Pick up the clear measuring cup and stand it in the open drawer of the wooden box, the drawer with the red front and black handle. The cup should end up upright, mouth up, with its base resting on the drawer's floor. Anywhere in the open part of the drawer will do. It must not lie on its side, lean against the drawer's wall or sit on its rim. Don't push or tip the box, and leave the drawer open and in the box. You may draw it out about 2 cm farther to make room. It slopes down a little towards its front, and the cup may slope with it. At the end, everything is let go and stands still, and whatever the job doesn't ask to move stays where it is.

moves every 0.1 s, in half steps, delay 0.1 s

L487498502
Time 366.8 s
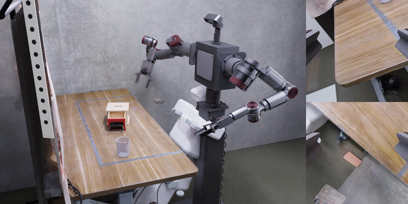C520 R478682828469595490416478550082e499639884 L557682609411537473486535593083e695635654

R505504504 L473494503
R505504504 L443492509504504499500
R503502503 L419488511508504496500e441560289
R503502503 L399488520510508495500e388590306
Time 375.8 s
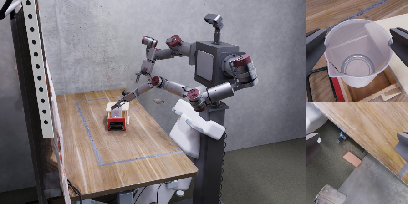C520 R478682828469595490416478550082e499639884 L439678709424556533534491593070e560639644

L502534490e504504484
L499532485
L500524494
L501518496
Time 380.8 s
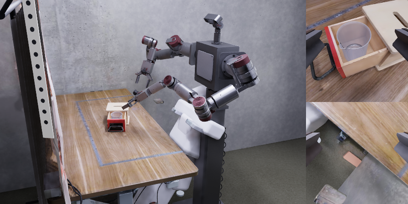C520 R478682828469595490416478550082e499639884 L457674702424556534535491593079e565644627

hold
hold
hold
hold
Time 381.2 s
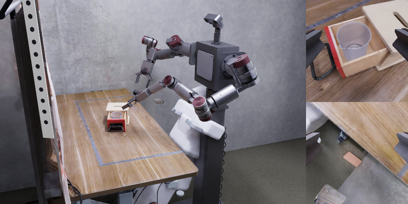C520 R478682828469595490416478550082e499639884 L457674702424556534535491593079e565644627

done
